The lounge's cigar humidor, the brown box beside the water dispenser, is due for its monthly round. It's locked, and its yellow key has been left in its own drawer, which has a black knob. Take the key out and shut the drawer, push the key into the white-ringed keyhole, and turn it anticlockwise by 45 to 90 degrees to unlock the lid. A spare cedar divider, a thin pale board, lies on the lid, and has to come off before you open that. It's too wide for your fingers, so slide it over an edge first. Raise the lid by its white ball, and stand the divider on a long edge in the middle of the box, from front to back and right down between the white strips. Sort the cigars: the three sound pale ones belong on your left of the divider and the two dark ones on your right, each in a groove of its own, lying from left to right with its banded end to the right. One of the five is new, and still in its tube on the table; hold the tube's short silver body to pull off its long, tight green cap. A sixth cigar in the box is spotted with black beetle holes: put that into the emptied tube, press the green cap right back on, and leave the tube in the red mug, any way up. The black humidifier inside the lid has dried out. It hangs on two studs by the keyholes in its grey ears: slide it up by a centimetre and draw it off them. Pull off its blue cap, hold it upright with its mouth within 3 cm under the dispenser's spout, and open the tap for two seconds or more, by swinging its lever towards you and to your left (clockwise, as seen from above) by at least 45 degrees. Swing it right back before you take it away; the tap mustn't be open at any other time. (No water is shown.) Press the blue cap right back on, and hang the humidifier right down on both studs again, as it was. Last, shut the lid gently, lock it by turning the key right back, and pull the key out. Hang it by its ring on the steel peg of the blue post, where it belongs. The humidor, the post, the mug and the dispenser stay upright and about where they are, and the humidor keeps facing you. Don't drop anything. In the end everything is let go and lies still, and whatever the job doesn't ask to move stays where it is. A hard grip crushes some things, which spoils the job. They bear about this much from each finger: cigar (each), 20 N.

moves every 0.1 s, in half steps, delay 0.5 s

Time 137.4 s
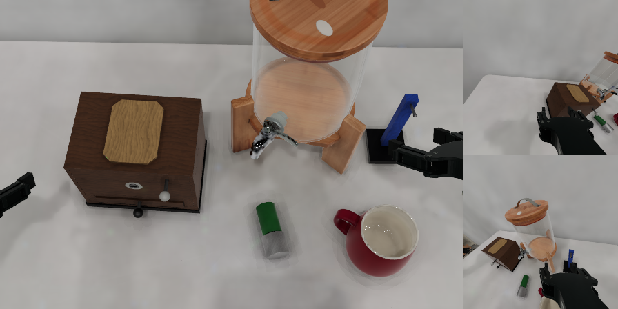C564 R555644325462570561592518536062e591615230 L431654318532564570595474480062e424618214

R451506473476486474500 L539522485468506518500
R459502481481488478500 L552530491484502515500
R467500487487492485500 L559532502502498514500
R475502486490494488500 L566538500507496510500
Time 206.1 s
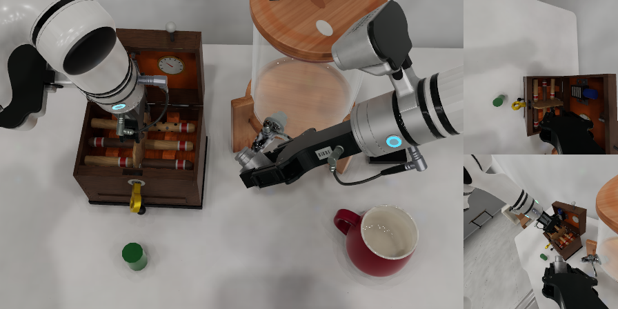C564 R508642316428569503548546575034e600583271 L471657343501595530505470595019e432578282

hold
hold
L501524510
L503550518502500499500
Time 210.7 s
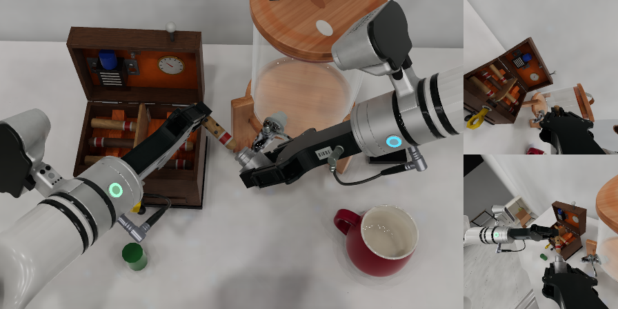C564 R508642316428569503548546575034e600583271 L492635332550541576547413516013e402598246

L512506490
L516504489
L520504484
L520506482
L527508478
L530510475
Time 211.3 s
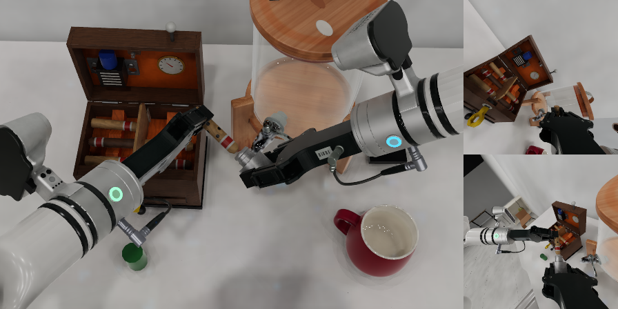C564 R508642316428569503548546575034e600583271 L493636331552541575547413516013e403599246

L527508478e525532478
L520506482e521528479
L510504491499498496517
L505502496499500498517
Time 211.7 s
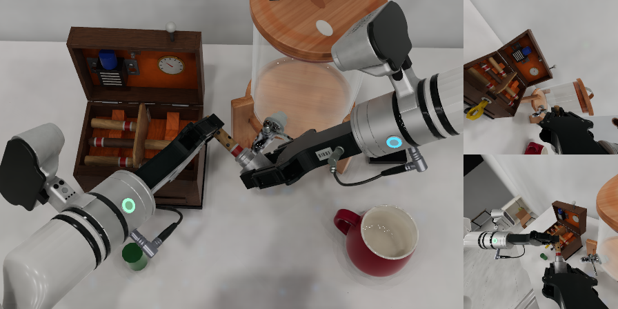C564 R508642316428570502548547575034e600583271 L498637327552541575547413515013e406603244

L502500499500500500513
hold
hold
hold
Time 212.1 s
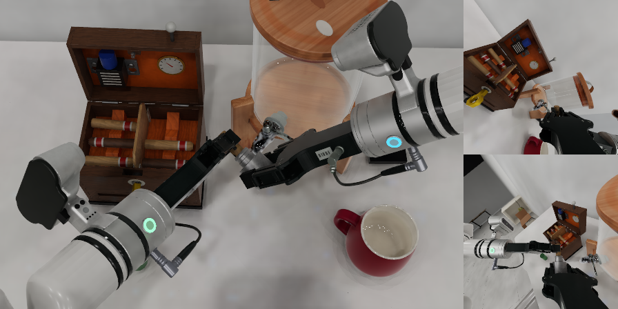C564 R508642316428569503548546575034e600583271 L501638324552541575546413515017e409607242

hold
L489490482
L476480465
L457504458501504512518
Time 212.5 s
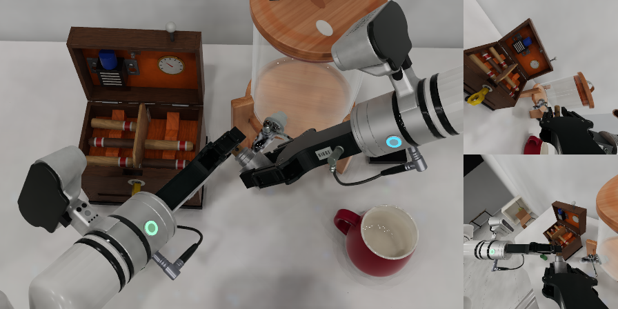C564 R508642316428569503548546575034e600583271 L501639324552541575546413516029e409607241

L449528459505508526518
L448546465505510532512
L452552472506510534500
L454554476506512536500e483488476
L455554475508512535500e488492472
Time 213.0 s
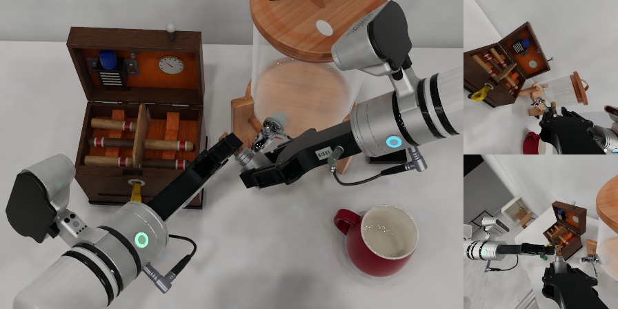C564 R508642316428569503548546575034e600583271 L497637317552542574551415512040e404605237

L457556475505510532500
L457556475506512534500
L454554478506512536500
L454554476506512536500e496500472
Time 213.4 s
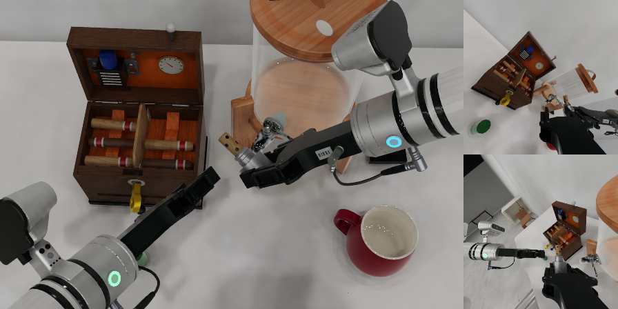C564 R508642316428569503548546575034e600583271 L488647311547551572571430502046e399601233

L455554475507512533500e500506465
L457556473505510532500
L459554472506512534500
L460550476507510533500e508512464
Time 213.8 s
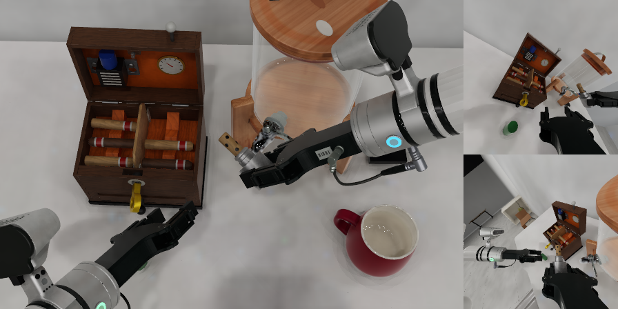C564 R508642316428569503548546575034e600583271 L481656306542557570584447493046e398599230

L475532484504506520500e508512464
L479528485502504514500
L478528488505506517500
L477532484503506518500
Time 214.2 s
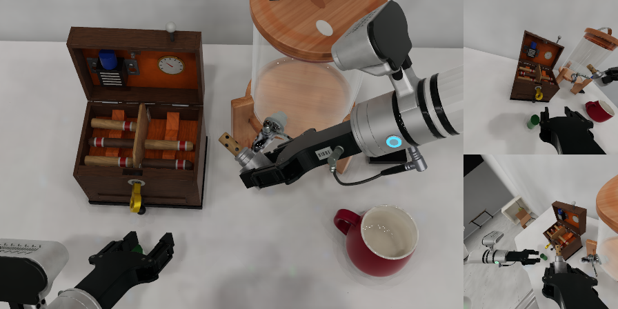C564 R508642316428569503548546575034e600583271 L473667301534563570594470482046e397600225

L482522488502504514500
L485518490501502512500e512508469
L487516491501502510500e513510465
L489514491500500506500
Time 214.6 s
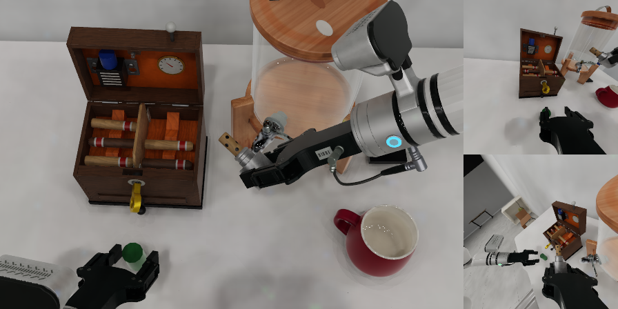C564 R508642316428569503548546575034e600583271 L468674298528565571596485476046e399601221

L490512495502502506500
L490512495502502506500
L490514493500502508500
L492510494500502506500e510506476
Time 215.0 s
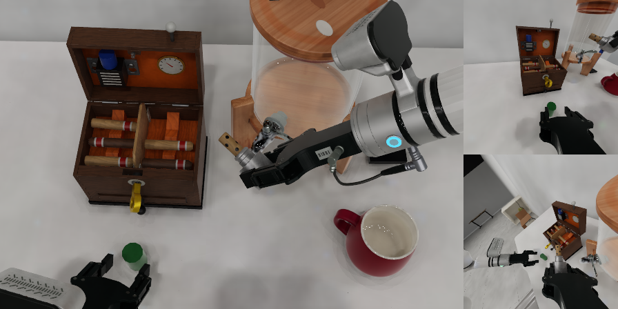C564 R508642316428569503548546575034e600583271 L465678296524566571596495472046e400603217

L495506497e508504477
L496504495
hold
hold
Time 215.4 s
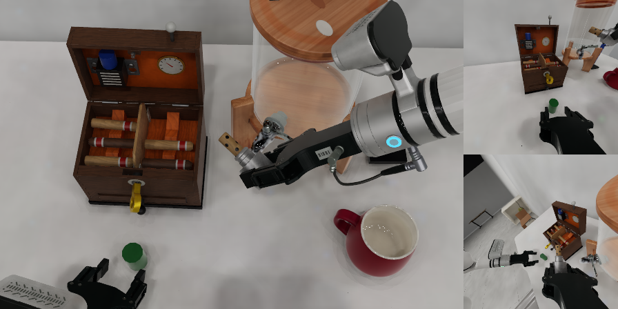C564 R508642316428569503548546575034e600583271 L464679295523567571596499471046e401603214

hold
hold
L505514517
L512528534
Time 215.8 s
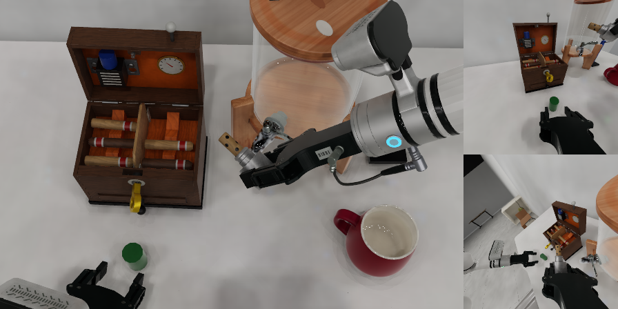C564 R508642316428569503548546575034e600583271 L463680295522567571595500470046e402604213

L517528539
L518524534e526524518
L515522529e524522512
L513522525
L509512516500500500463
L504502507500500500463
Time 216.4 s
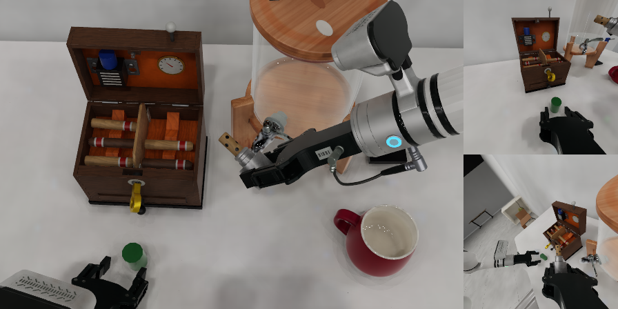C564 R508642316428569503548546575034e600583271 L464685299522567571596501470046e405607215

L501500502500500500474
L501500502500500500481
L501500502500500500481
L501500502500500500481
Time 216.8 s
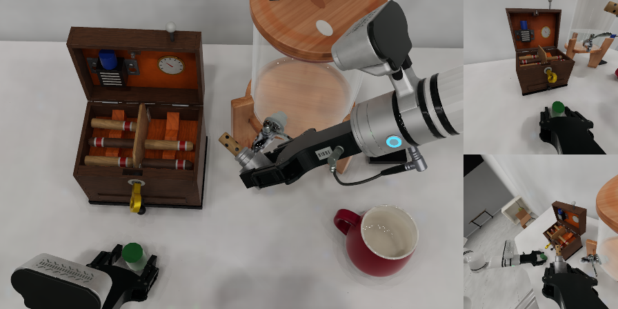C564 R508642316428569503548546575034e600583271 L467689304522567571596500470033e408610218

L502466501498498499490
L505430503494496495490
L519426509486492487490
L522442512475486484490
L532442516472484481490
L535442515472486481490e511494574
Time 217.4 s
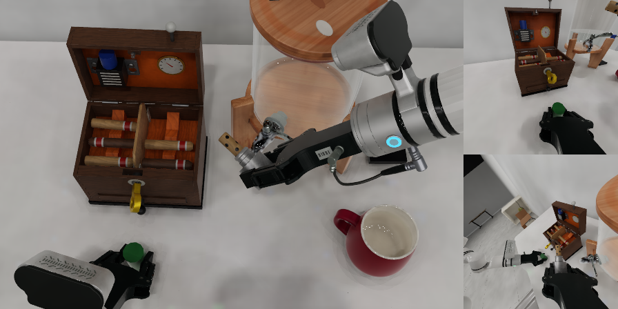C564 R508642316428569503548546575034e600583271 L467686304521568570596500471029e407609221

L536446517471488479490e514490569
L538448516471488477490
L533448522472492477490
L529448527474492476490
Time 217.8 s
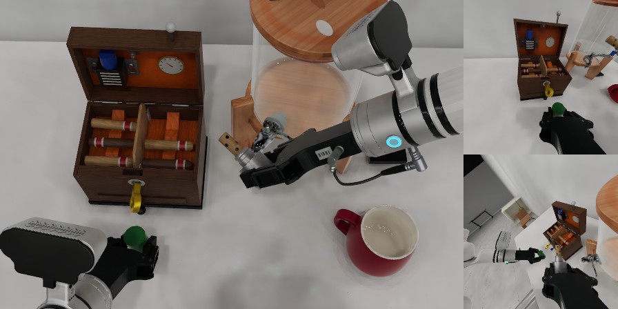C564 R508642316428569503548546575034e600583271 L472671307523576560597483483029e405605234

L522452533476494474490
L523454535475498472490
L518454541475496470490
L518452543477496469490e505476532
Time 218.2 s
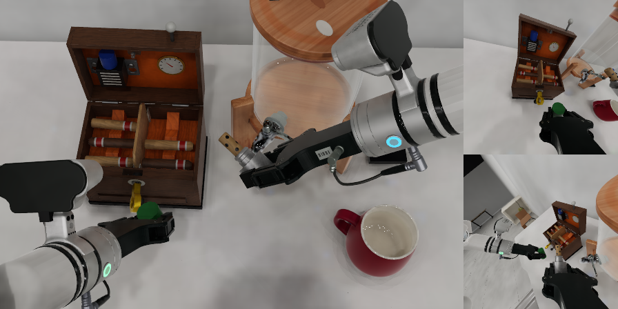C564 R508642316428569503548546575034e600583271 L478662310531582548594467495029e405602246

L520454540477496469490e515486531
L521456538475496470490
L525454537475498470490
L526452538475498470490
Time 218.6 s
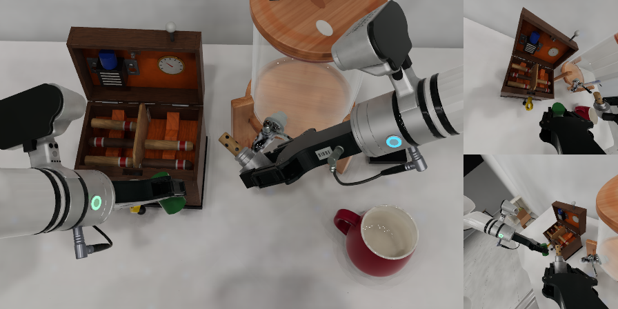C564 R508642316428569503548546575034e600583271 L482653317546582534586449506029e405594256

L525452537475498470490
L525452537477498469490
L526470518486498479490
L525486499493500490490
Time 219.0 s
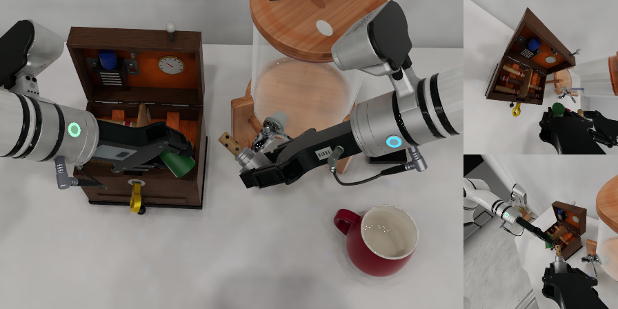C564 R508642316428569503548546575034e600583271 L485644326562575521573434518029e408590263

L518496491494502495490
L515498496497500497490
L517498495497500497490
L517498493496500495490
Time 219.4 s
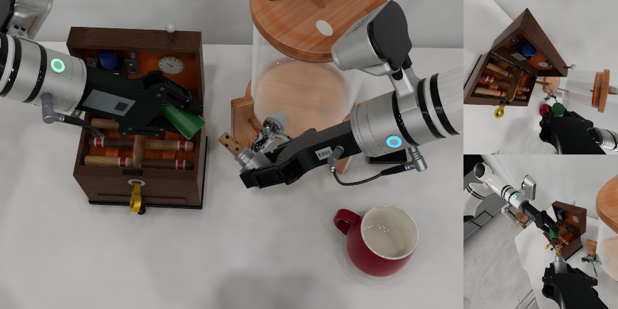C564 R508642316428569503548546575034e600583271 L489636332575565513560425530029e414587270

L509500495
L504500499
hold
hold
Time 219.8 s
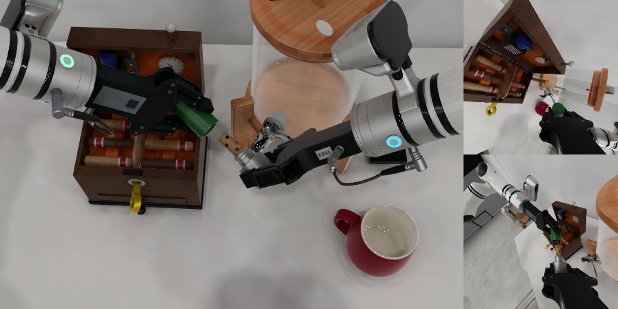C564 R508642316428569503548546575034e600583271 L493636331577563510558425531029e416587271

hold
L504500499
L505500496
L513504488
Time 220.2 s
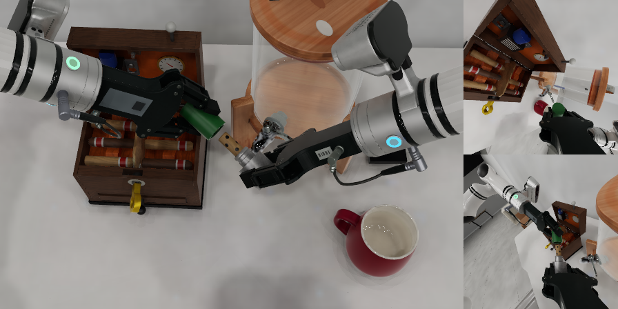C564 R508642316428569503548546575034e600583271 L494636330578562510557424532029e417588271

L520510482
L523514479
L521512479
L516510483
L511508488
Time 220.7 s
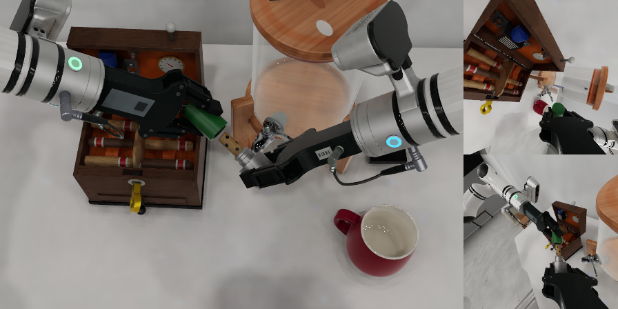C564 R508642316428569503548546575034e600583271 L495636330578562510556424532029e417589271

L508508491
L510506491
L509506489
L511506488
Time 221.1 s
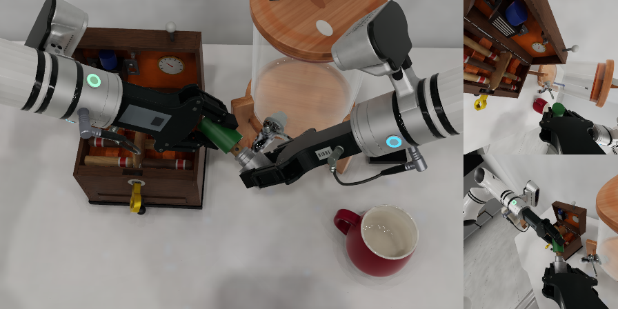C564 R508642316428569503548546575034e600583271 L500638325578562509557424532029e416591269

L510504491
L510504491
L511504488
L511504488
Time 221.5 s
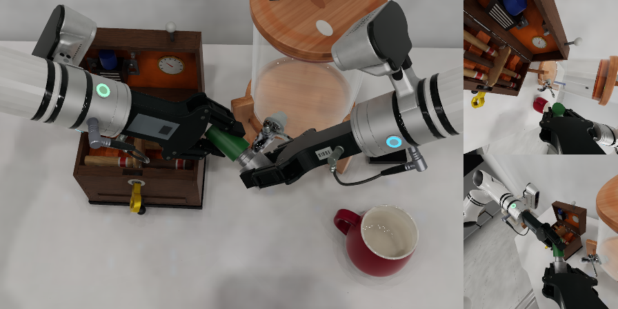C564 R508642316428570503548546575034e600583271 L501639324578562510557424532029e416593268

L507502494
L505502494
L505500494
L505500494
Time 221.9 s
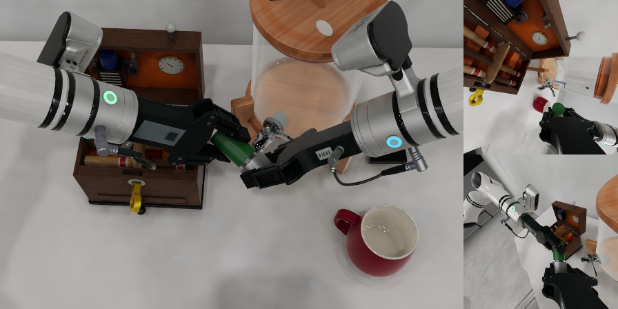C564 R508642316428570503548546575034e600583271 L503639322578562510557424532029e416594267

L505500494
L505500494
L505500494
L503500497
L503500497
L503500497
L503498497
L503500497
L503500497
L503498497
L503498497
L503500497
L503500497
L501498498500500500518
L500498500500500500518
L498500501500500500515
R501504496 L492504509
R501502496 L493502506
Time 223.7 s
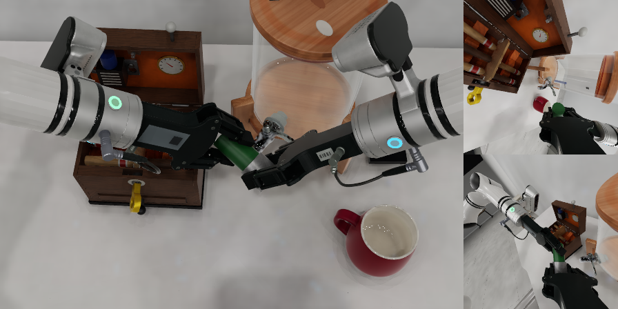C564 R508642316428570502548546575034e601583271 L504640322578562510557424532030e416594267

R501502498 L493502506
L470484504
L446466501
L457474504
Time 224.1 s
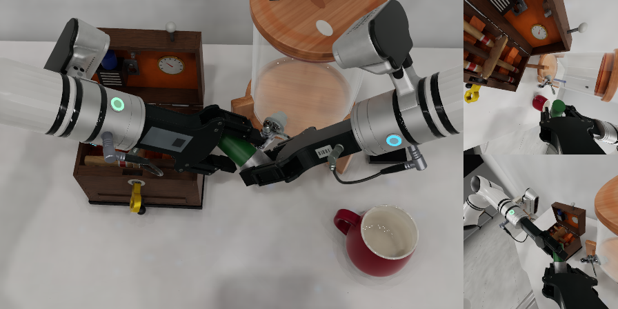C564 R507642316428569503548547574034e601583271 L505640321578562509556424532046e416594266

L455494509496486507474
L441500513493476512474
R527508494499512502490 L435512521492470517482
R555514490497524505490 L442524523490468517500
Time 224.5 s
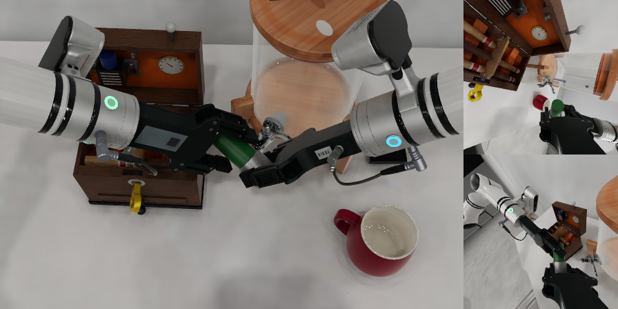C564 R507642316428569503548547575034e600583271 L500635321578562509556424532046e413593265

R576520491498532507490 L452526522490470517500
R577518492498534509490 L454524521492472517500
R560516493497526505490 L465516516496480514500
R557514494497524505490 L464516519496478514500
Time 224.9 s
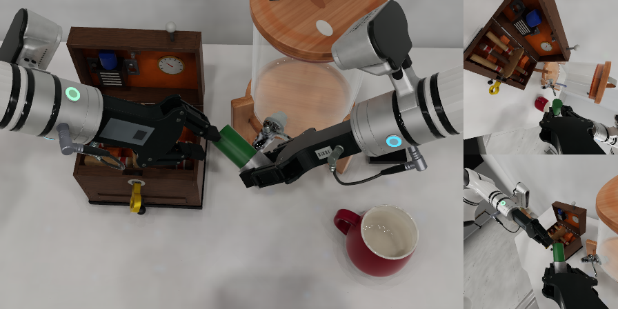C564 R508642315427569504549547573034e603584267 L491635322572567516556430544021e408590263

R559512494500526506490 L457520523492470517500
R544512494467548514490 L451522525491468519500
R518504497434564523490 L451522525491470519500
R502498501429564527490 L452522522491470519500
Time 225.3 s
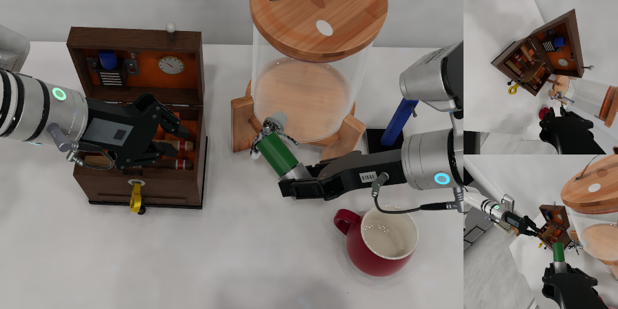C564 R522646313427566518561551561034e612586253 L484640325561576523553439559021e406588262

R501498502428564525490 L452522522491468519500
R501498502428564525490 L452522522491468519500e520498519
R501496502429564527490e504486505 L453522524490470517500e525498522
R502498501428564525490e504486505 L457522523490470517500
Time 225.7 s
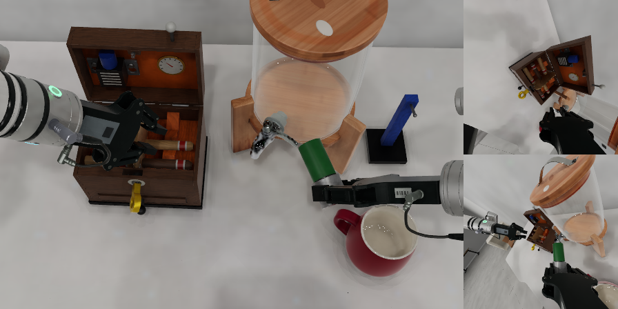C564 R529647312428564526569568524034e616585245 L475645328546584528544450575021e406585264

R502500499428564525490 L454522521490468517500
R501500502428564525490 L456520521490470517500
R501498502427564527490 L456522521488470518500
R501498502429564527490 L462518519490472517500
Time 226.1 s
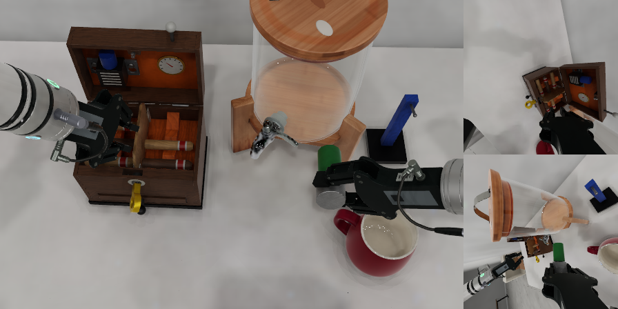C564 R529647312427564526548574452034e618581246 L466650332528591530531462587021e409583268

R502500501428566525490 L468514518494476514500
R530506497459548518490 L482506511498486507500
R557510494490532509490 L493500506
R572518490495532506490 L497498505
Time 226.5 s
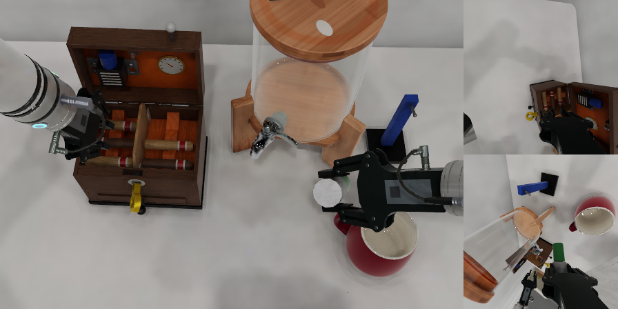C564 R529647312427564526500537407034e619577248 L457656335510596526513473595021e415582273

R559514489497526505490 L497498505
R550512494497522505490 L497498505
R538508495497518505490 L497498503
R530506496499514504490
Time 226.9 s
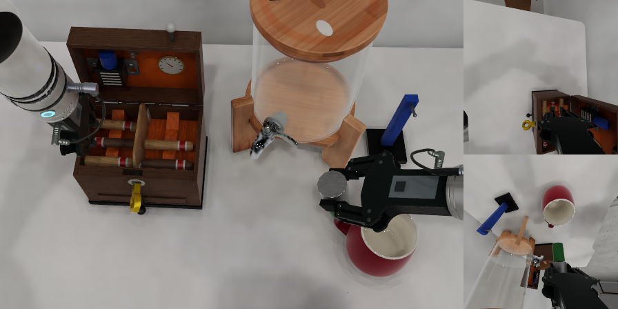C564 R534648312429562532463505407034e620574245 L453658337502597523505477597021e420581276

R524504497499512504490
R520504498499510504490
R518504499501508502490
R516504498499508502490
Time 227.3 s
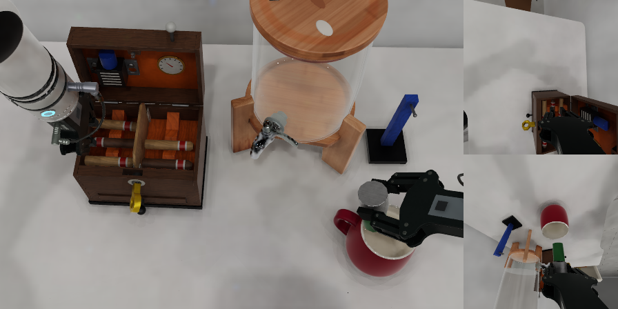C564 R545651310432561541449502414034e623575234 L453658337502597523504477597021e420581276

R514502498499508502490
R514502498501508502490
R512502499501506502490
R506500500
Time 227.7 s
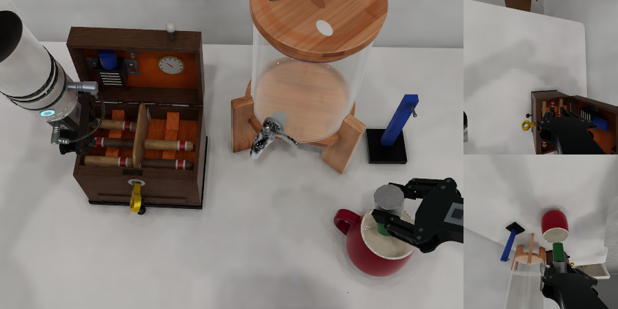C564 R549652310434560545444501417034e623576228 L453658337502597523504476597021e420581276

hold
hold
hold
R500524500 L500526506
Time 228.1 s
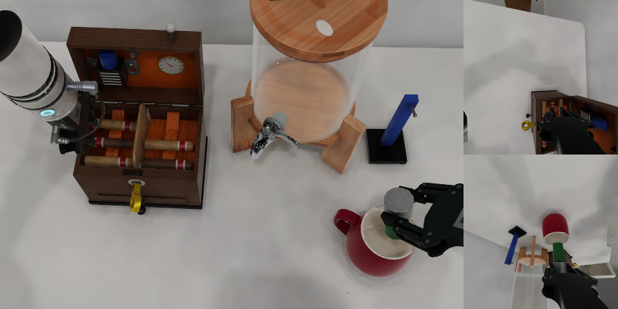C564 R551653309435559548441500420034e622576225 L453658337502597524504476597021e420580276

R499552498 L501552512499500502500
R499570496 L502556508
R497572497 L509542508
R498562499 L507532509
R495552497 L504530505
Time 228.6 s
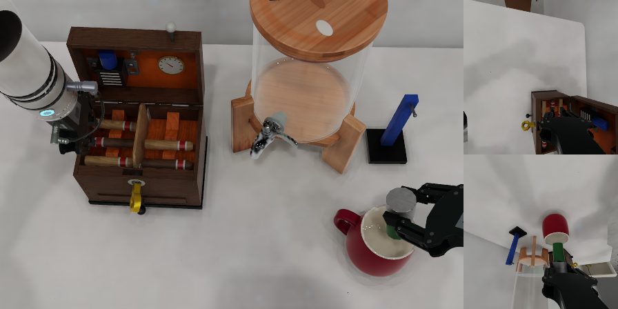C564 R552654310435559549440501420034e621579225 L452659338502597524504476597021e420581276

R496538499 L503516503500502500488
R496530501 L504506499500502500488
R499514502500502500514 L502500499500502500493
R502512499499502498507 L502502499
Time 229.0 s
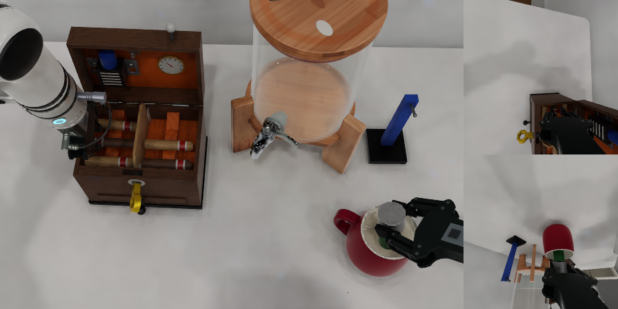C564 R552668309436559549440500420034e617589224 L452668340501597523504477597021e424584277

R505512496499500496505 L501502498498500501495
R504512491 L501502498498500501495
R504512491 L502500499500502500505
R504512491
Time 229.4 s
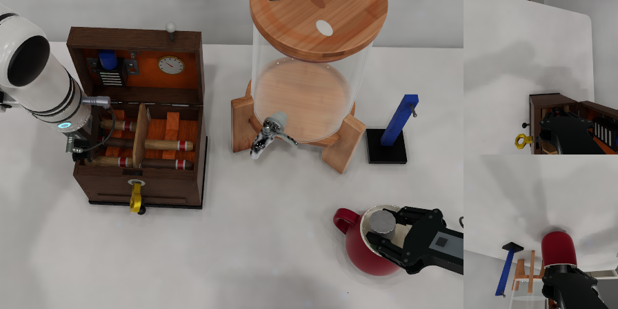C564 R551672310435558549439500420037e614594225 L453670341501597523504477597014e425585277

R504512491
R504512491
R504512491 L499482496
R504512491 L500464492
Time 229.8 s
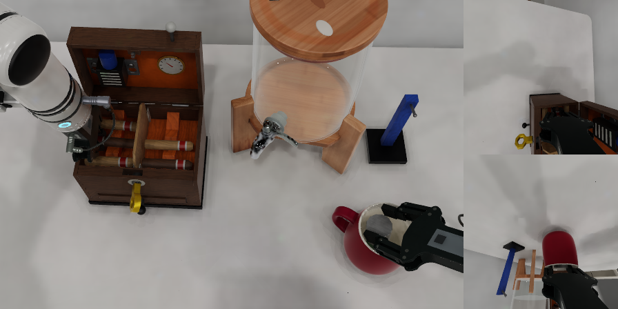C564 R551672310435558550439500421040e614594225 L453670341501597523505477597014e425585277

R514494483 L497446488
R522476477 L496436487
R529456477 L495438489
R528442482 L497442490
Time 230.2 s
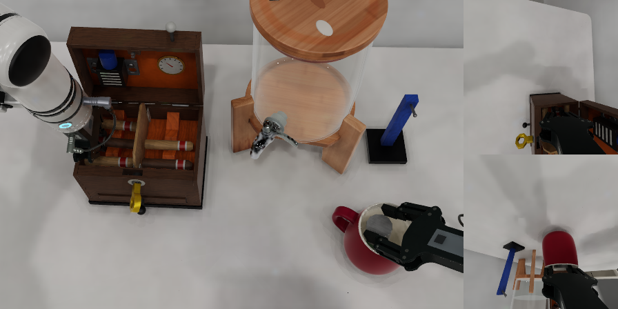C564 R551672310435558550439500421040e615593224 L453668340501597523505477597014e424584277

R519464486529474477500 L499464496501540510500e494490502
R509490493556448457500 L500486500502582520500e499494502
R501502498565442450500 L502498501502596522500
R500502500565442452500 L502498501502596522500
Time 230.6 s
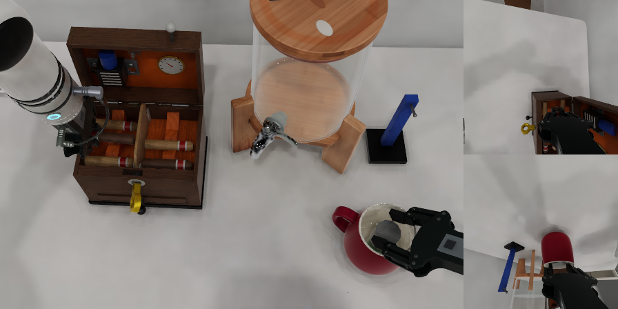C564 R554668307435559549440500420040e616590222 L453658337501597523505477597014e421581277

R499502498565440450500 L499496504502594522500
R501502498563442451500 L501496504502594522500
R502500499565442452500 L501496504502594520500
R499500498565442452500 L501496504500596521500
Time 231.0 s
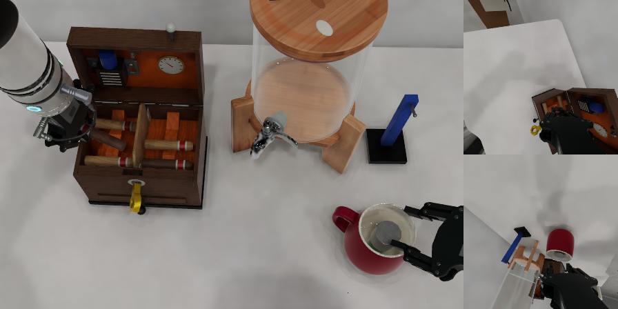C564 R556663306436559549471541413040e617589217 L453654336501597522553481583014e419578277

R499502498563442451500 L501496504502594522500e500498500
R499502498563440451500 L503496503502594522500e500500500
R500500500565440452500 L502500499500594523500
R500500500565442452500 L500500500500594523500
